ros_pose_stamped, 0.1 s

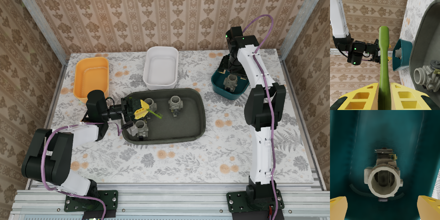R 510 -275 120, 25 -12 -96, -39 -92 1, 71. L 303 92 187, 19 -98 -8, -12 6 -99, 12. Camera -154 -19 956, 50 4 -86, 1 -100 -5
right_pose: {position: {x: 0.5097, y: -0.2747, z: 0.1205}, orientation: {x: 0.970, y: -0.198, z: 0.136, w: 0.035}}
right_gripper: {position: 0.0714}
left_pose: {position: {x: 0.3027, y: 0.0919, z: 0.1867}, orientation: {x: -0.110, y: 0.726, z: -0.678, w: 0.027}}
left_gripper: {position: 0.0119}

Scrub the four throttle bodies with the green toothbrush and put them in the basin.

right_pose: {position: {x: 0.5069, y: -0.2716, z: 0.1084}, orientation: {x: 0.974, y: -0.194, z: 0.115, w: 0.024}}
right_gripper: {position: 0.0722}
left_pose: {position: {x: 0.3024, y: 0.0919, z: 0.1865}, orientation: {x: -0.110, y: 0.726, z: -0.678, w: 0.027}}
left_gripper: {position: 0.0000}
